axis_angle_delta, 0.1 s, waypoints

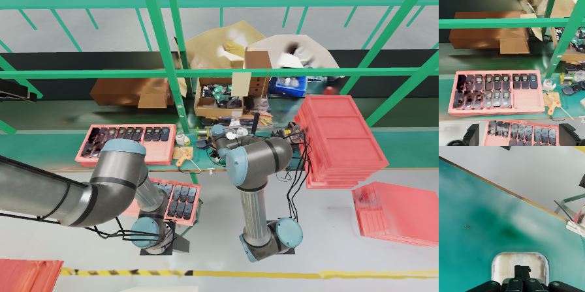R 504 -6 24, 0 0 -100, -44 90 0, 2. L 270 525 785, 49 0 -87, -1 -100 -1, 88. Camera -101 -16 1126, 53 0 -85, -1 -100 -1

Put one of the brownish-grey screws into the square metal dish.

right position: -0.4 1.5 -0.2; rotation: -0.07 0.07 -1.00 0.7; gripper: 0.0
